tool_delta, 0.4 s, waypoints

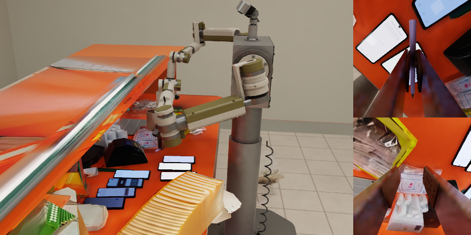R -47 692 2009, -8 100 -2, 14 0 -99, 35. L -71 755 1671, 0 100 0, -83 0 56, 7. Camera 884, 0 34 94, 100 0 0

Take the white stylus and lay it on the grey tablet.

R478598522493483462499 L496501498500500500493
